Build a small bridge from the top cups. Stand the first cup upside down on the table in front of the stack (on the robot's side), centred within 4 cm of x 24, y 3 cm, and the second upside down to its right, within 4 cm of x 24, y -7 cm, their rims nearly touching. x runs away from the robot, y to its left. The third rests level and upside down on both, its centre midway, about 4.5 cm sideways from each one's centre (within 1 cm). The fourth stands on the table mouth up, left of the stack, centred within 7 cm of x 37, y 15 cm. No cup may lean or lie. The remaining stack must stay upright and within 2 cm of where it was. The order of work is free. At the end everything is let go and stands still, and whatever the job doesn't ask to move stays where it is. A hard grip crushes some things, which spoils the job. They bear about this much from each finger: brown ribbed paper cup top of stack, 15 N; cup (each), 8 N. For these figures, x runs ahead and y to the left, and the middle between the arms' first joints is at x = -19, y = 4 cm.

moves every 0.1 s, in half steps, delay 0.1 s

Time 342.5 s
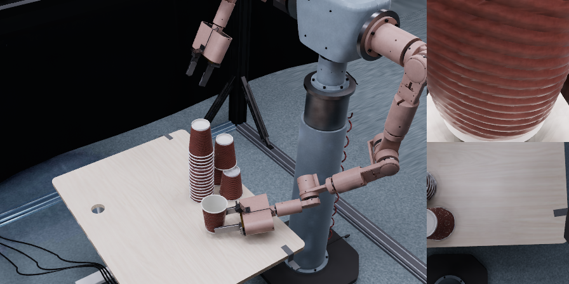C538 R487763688461588474445500584083e501636750 L505845591402518489489500599069e643788602

L500518500
L498514499
L497508501499502502513
L498500499499502502513
L500502500498500499505
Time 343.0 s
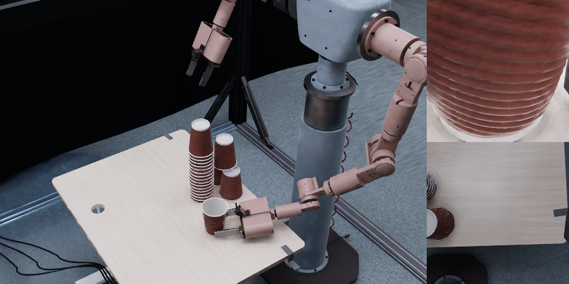C538 R487763688461588474445500584083e501636750 L505848591402518490490500599079e640787601

hold
hold
hold
L516490501
L529482503
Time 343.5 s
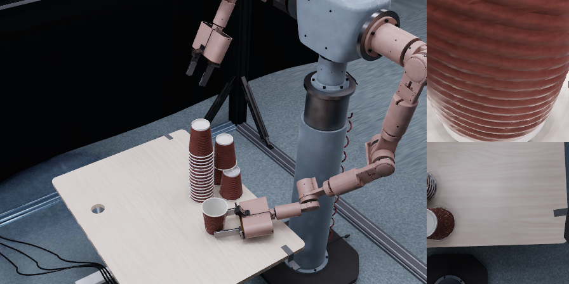C538 R487763688461588474445500584083e501636750 L505846592402517490490500599081e644787602

L555474507
L572464507
L584460507
L583458509
L571466508
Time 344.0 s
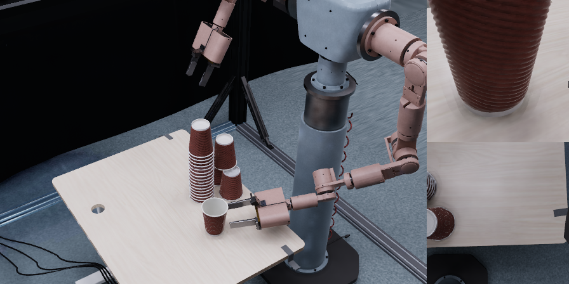C538 R487763688461588474445500584083e501636750 L522835593402517490489500599081e664789608

L561472506
L534486503
L512500500
hold
hold
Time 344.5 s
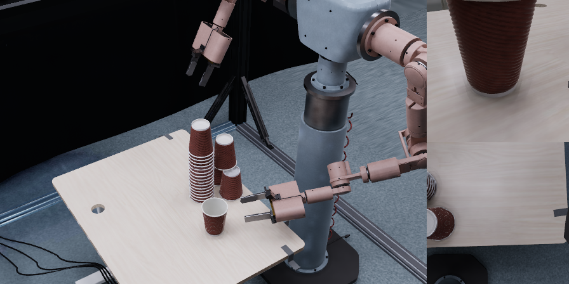C538 R487763688461588474445500584083e501636750 L529832594402517490489499599081e675788613

hold
hold
hold
hold
hold
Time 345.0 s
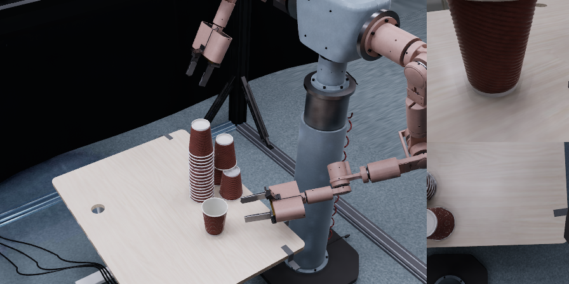C538 R487763688461588474445500584083e501636750 L530832594402517490489499599081e675788613

hold
hold
hold
hold
hold
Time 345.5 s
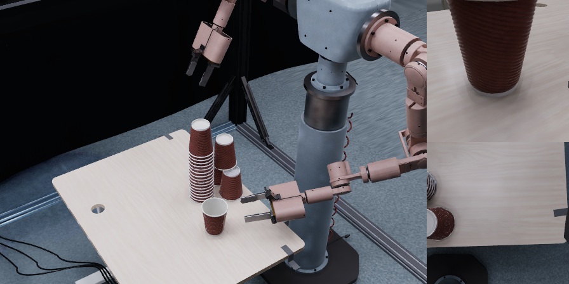C538 R487763688461588474445500584083e501636750 L530832594402517489489500599081e675788613

done
